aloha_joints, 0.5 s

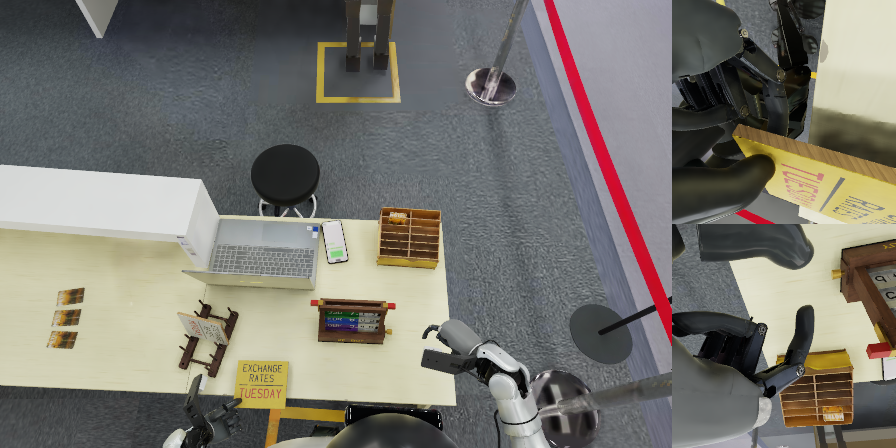R joints -10 -28 10 -114 24 48 11, 345 -176 248, -1 64 -76, 100 1 0, 32, tips 69 92 120, 67 123 143, 46 91 76, 21 106 83, 1 113 79. L joints 17 28 -16 -75 72 -7 24, 208 325 33, 53 -85 1, 0 1 100, 6, tips 58 -115 86, 55 -127 120, 32 -104 59, 13 -114 66, -8 -116 61. Camera 71 36 1385, 47 3 -88, 6 -100 0
[0.300, 0.483, -0.280, -1.314, 1.252, -0.114, 0.424, 0.06, 0.058, -0.115, 0.086, 0.055, -0.127, 0.120, 0.032, -0.104, 0.059, 0.013, -0.114, 0.066, -0.008, -0.116, 0.061, -0.171, -0.482, 0.183, -1.992, 0.414, 0.843, 0.190, 0.33, 0.069, 0.092, 0.120, 0.067, 0.123, 0.143, 0.046, 0.091, 0.076, 0.021, 0.106, 0.083, 0.001, 0.113, 0.079]

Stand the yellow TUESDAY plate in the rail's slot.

[0.397, 0.541, -0.235, -1.519, 1.284, -0.008, 0.464, 0.00, 0.058, -0.115, 0.086, 0.055, -0.127, 0.120, 0.032, -0.104, 0.059, 0.013, -0.114, 0.066, -0.008, -0.116, 0.061, -0.171, -0.482, 0.183, -1.992, 0.414, 0.843, 0.190, 0.36, 0.069, 0.092, 0.120, 0.067, 0.123, 0.143, 0.046, 0.091, 0.076, 0.021, 0.106, 0.083, 0.001, 0.113, 0.079]
